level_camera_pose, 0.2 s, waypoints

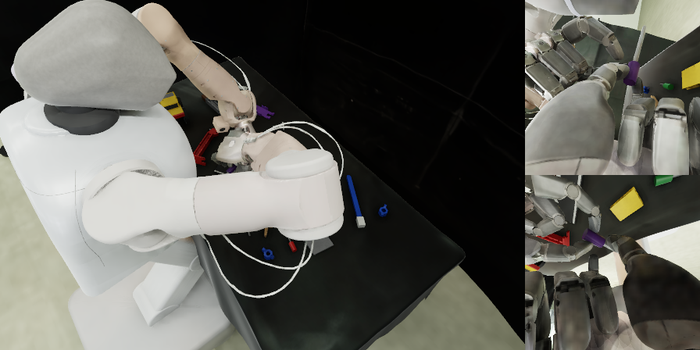R -99 792 634, -9 95 29, 73 26 -63, 27, tips -46 -79 199, -42 -112 197, -22 -78 97, -3 -80 91, 16 -85 80. L -92 810 651, -47 5 -88, 50 84 -21, 13, tips -40 85 192, -40 108 193, -25 78 97, -3 80 93, 15 86 83. Camera 950, -1 79 61, 100 1 0
R475698408491595529573526437027t500500500i500500500m500500500r500500500l500500500 L477703413453505412550584479013t500500500i500500500m500500500r500500500l500500500

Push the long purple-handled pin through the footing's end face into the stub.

R475699409491595529572527436029 L477703413453505412549584479000
